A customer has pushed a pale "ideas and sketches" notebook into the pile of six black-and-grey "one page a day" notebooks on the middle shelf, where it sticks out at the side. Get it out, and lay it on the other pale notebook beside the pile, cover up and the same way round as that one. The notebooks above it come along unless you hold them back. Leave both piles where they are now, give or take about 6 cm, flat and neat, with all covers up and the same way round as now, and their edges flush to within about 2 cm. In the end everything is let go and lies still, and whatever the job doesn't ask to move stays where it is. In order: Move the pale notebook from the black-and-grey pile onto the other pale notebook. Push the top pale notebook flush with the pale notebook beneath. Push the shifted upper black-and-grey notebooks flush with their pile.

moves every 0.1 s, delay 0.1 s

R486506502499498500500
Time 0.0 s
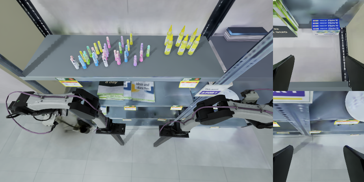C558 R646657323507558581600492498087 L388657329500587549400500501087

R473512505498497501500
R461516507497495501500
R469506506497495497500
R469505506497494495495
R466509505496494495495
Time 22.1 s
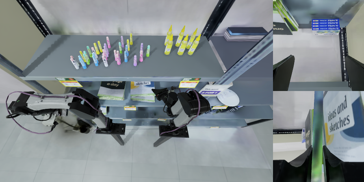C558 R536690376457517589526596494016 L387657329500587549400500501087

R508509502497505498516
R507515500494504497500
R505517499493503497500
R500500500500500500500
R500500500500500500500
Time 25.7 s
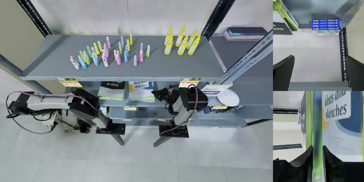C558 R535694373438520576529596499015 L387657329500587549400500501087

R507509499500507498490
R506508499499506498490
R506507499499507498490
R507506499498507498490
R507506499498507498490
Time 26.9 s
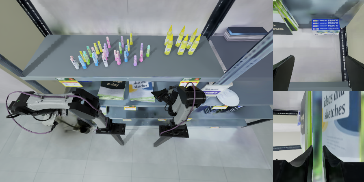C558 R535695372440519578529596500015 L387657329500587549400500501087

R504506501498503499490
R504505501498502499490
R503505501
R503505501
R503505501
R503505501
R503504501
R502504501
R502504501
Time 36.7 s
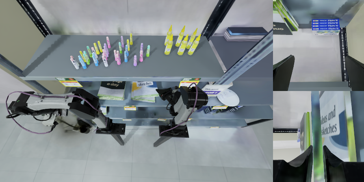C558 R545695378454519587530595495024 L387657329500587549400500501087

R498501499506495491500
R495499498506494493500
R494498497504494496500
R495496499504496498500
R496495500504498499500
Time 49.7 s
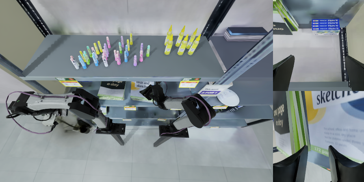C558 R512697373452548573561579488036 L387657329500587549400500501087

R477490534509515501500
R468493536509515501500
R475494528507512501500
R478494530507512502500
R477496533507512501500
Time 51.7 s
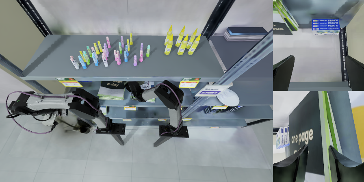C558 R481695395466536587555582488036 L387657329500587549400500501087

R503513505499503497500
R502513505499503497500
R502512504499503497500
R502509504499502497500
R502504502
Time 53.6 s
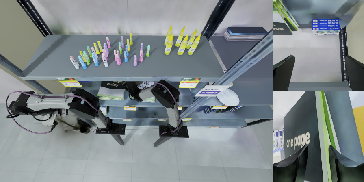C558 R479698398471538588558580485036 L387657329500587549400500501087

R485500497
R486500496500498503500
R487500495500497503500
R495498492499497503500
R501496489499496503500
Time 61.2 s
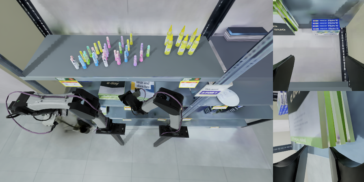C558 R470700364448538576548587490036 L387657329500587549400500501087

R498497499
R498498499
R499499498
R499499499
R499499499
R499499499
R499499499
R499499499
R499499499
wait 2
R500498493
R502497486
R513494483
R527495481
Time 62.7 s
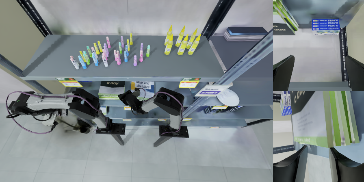C558 R470697365447536577546588491036 L387657329500587549400500501087

R536503487499501496500
R537510496499502494500
R528516513499505491500
R522520527500507488500
R515520528500506487500
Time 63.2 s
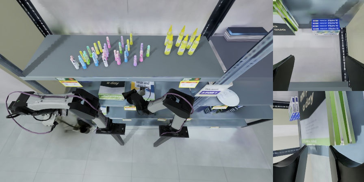C558 R479691366451532581543590490036 L387657329500587549400500501087

R507522531500507486500
R505531533499507483500
R505537535498508481500
R506539536497508481500
R506538534497507481500
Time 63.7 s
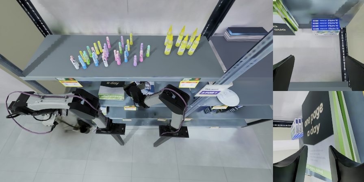C558 R480688384462528588545589491036 L387657329500587549400500501087

R505538529496506482500
R506539516495503484500
R504539510494502485500
R502540508493501486500
R501539506493501487500
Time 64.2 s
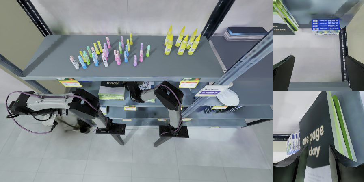C558 R479688397471528592549586489036 L387657329500587549400500501087

R499539503493500487500
R498540499493499487500
R497539497493499488500
R497539495493499488500
R497539494493499488500
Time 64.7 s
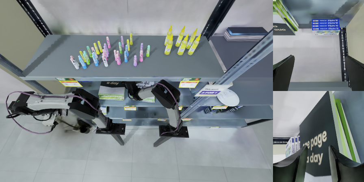C558 R477688401473528592550586489036 L387657329500587549400500501087

R496538494493498489500
R496539493493498489500
R495539493493498489500
R496539492493499489500
R498539491493499489500
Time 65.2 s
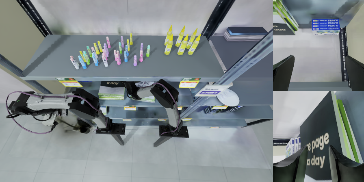C558 R475688403474528592550586489036 L387657329500587549400500501087

R500539489493498489500
R500539489493498489500
R500539488493498489500
R500539488493498489500
R500534490493498490500
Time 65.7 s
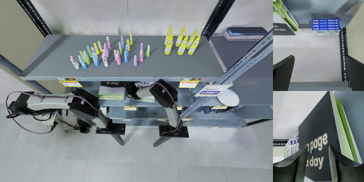C558 R475691402475529592552584487036 L387657329500587549400500501087

R501522493495499493500
R501522493495498493500
R502522493495498494500
R502521493495498494500
R502520493495498495500
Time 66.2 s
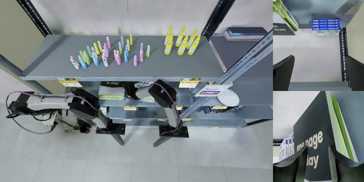C558 R474692402476530592554583487036 L387657329500587549400500501087

R502519494496498495500
R503519494496498495500
R503519494496498495500
R503519494496498495500
R503519494496498495500
R503519494496498495500
R503519494495498495500
R503519494495498496500
R503519494495498496500
R503519494495498496500
R503510495495498496500
R503501495495498496500
R506497494495498495500
R509493493496498496500
R517494492496498497500
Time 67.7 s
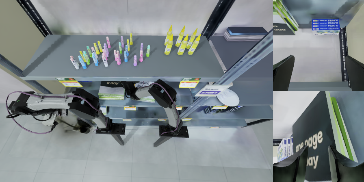C558 R474693402477532592556582486035 L387657329500587549400500501087

R524494491497498497500
R523494492
R519499494
R516503498
R517507498
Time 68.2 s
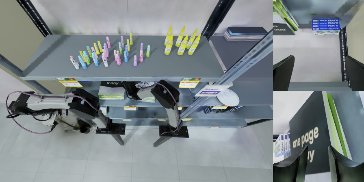C558 R476693399474534590558580486035 L387657329500587549400500501087

R516506498
R515509499
R514512499498501498500
R513515499498502498500
R513516499498502497500
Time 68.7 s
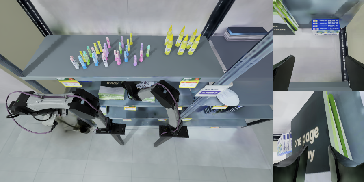C558 R477693399473533591556582487035 L387657329500587549400500501087

R512517499498502497500
R511519499497501497500
R511519499497501497500
R511519498497501497500
R512519498497502496500
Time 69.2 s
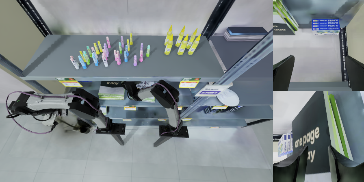C558 R476693399473531591555582488035 L387657329500587549400500501087

R512519498496502496500
R512519498496501496500
R513519498496502496500
R512519498496501496500
R512519498496501496500
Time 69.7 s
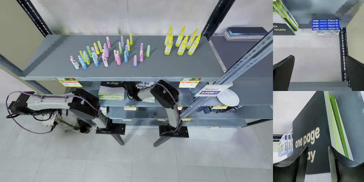C558 R476693399472531591555583489035 L387657329500587549400500501087

R512519498496501496500
R512519498496501496500
R512519498496501496500
R512519498496501496500
R512519498496502495500
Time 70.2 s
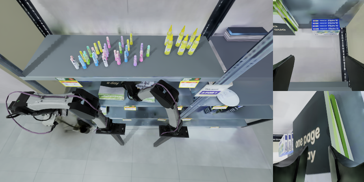C558 R476693399472530591555583489035 L387657329500587549400500501087

R500500500500500500500
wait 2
R503501502
R503501502
R503501502
R503501502
R503501502
R503501502
R503495502498502497500
R503490502495503495500
R508491502495503495500
R512491501497503497500
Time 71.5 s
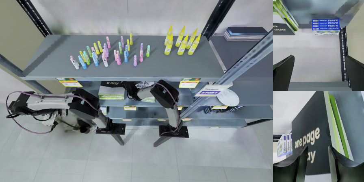C558 R476693400473533591557581487035 L387657329500587549400500501087

R516491499499503499500
R516491499
R517493497
R518495498
R518496498
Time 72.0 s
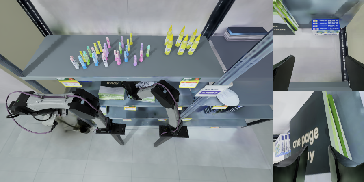C558 R477693399474534590558580486035 L387657329500587549400500501087

R517496500
R516496500
R515496500
R515496500
R515496500
R515496500
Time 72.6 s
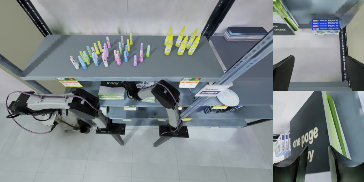C558 R477693399474534590558581486035 L387657329500587549400500501087

R513495501
R498472508505501506500
R494468509507501508500
R493468509507501508500
R492468509507501508500
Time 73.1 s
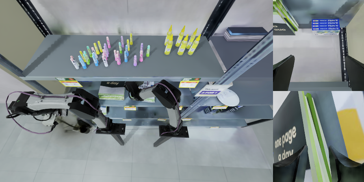C558 R484700397479543588564574480036 L387657329500587549400500501087

R490470508507500508500
R491474507506500507500
R491480507505500506500
R493486505504500505500
R495491503503500503500
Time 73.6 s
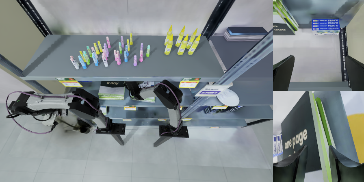C558 R482694398477539589561577482036 L387657329500587549400500501087

R497495501
R498498500
hold
hold
hold
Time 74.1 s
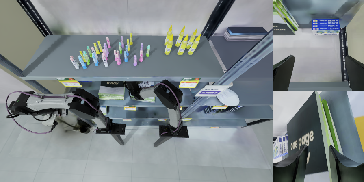C558 R482692399476536590559579484036 L387657329500587549400500501087

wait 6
R500507500
R500511500
R500514500
R500516500
R500521499
R500526498498500498500
R500531498497500497500
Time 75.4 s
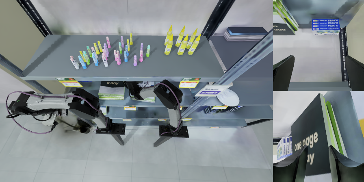C558 R481690400476533591557581486036 L387657329500587549400500501087

R501532498496500497500
R502531497496500497500
R501528497497500497500
R501526497497500497500
R502527497496500497500
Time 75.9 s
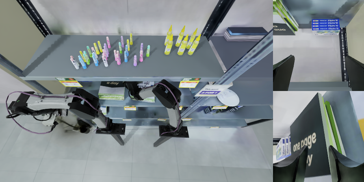C558 R481692400476533591556581486036 L387657329500587549400500501087

R502526496496500497500
R502526496496500497500
R502526496496500497500
R502523496496500497500
R501514497498500498500
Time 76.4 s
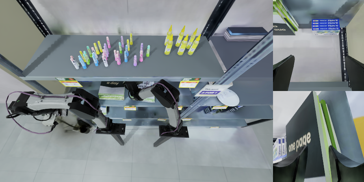C558 R481696400477534591558580485036 L387657329500587549400500501087

R501507497
R501504497
R501504497
R501504498
R501503499
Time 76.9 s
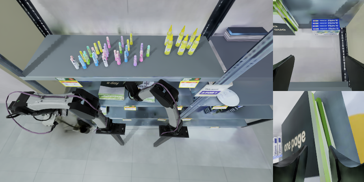C558 R481698400477536591559579484036 L387657329500587549400500501087

hold
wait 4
R496499500
R491499500
R491498501
R489496502
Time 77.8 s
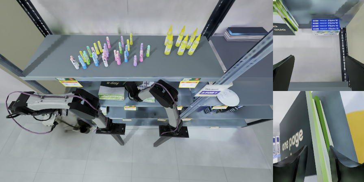C558 R481700399477536590559579483036 L387657329500587549400500501087

R489492505
R488492506
R488494505
R489495505
R491496504
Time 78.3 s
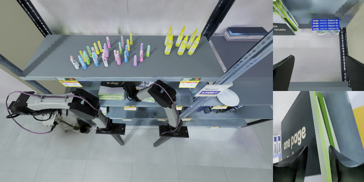C558 R477700399477535591559579484036 L387657329500587549400500501087

R492495504
R491494503
R491493503
R492493503
R492492503
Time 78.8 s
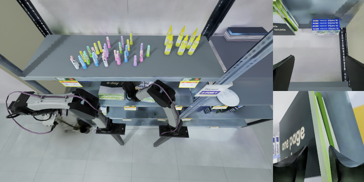C558 R477700399478536591559579483036 L387657329500587549400500501087

R492492503
R492492503
R492492503
R493492502
R494492501501498503500
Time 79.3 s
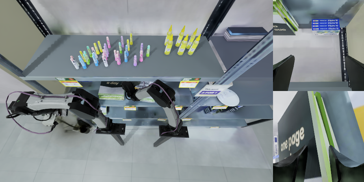C558 R477701400479538590561577482037 L387657329500587549400500501087

R494492501501498503500
R494492501501498503500
R495492501501499503500
R496492501501499503500
R496492501502499503500
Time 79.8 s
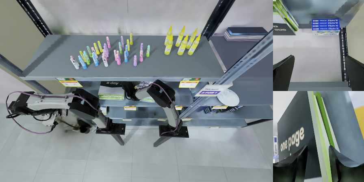C558 R476701400479538590561577482037 L387657329500587549400500501087

R496493501502499503500
R496493501502499503500
R497493501
R497493501
R498493502
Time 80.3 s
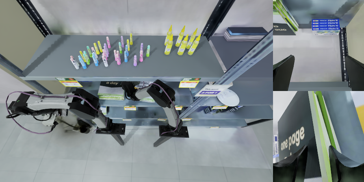C558 R476701400478538590561577482037 L387657329500587549400500501087

R499494502
R500494502
R501495502
R501497501
R501498500
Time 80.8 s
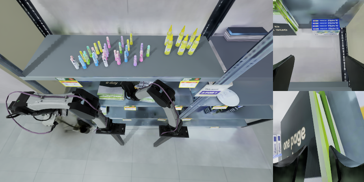C558 R475699400477536590559579484037 L387657329500587549400500501087

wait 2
R508498498
R514498497
R522493492
R528486489
R534477475498499498500
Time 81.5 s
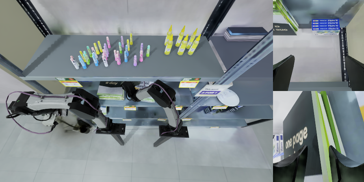C558 R476697399474534591557581486037 L387657329500587549400500501087

R539480464495498496500
R542492458493497494515
R540506457490496493515
R539520457488495491510
R531532465487496489500
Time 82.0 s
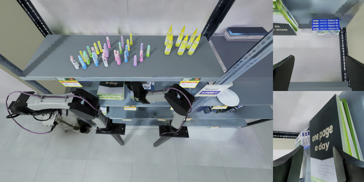C558 R485675389468523592547588494051 L387657329500587549400500501087

R531535463487495488523
R531536462487495489523
R533537459486495488513
R530534464487496489500
R524537474488497488500
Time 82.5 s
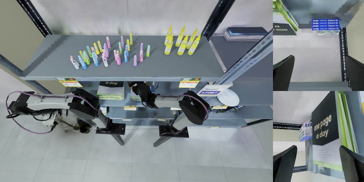C558 R492671378461524589544590495074 L387657329500587549400500501087

R523544476487498487513
R523548477487498486513
R523546476487498486509
R522542478488498487500
R521541480489499487500
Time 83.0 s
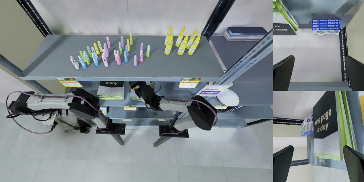C558 R496670372458524587542590495086 L387657329500587549400500501087

R521544481489499486500
R521545481489499486500
R521544481489499486500
R520544483489500486500
R518544486489500486500
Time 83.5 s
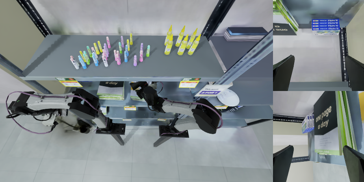C558 R498669369456524587542591496086 L387657329500587549400500501087

R517545488489500486500
R517546489489501486500
R517545489489501486500
R516544490489501486500
R515539491490500487500
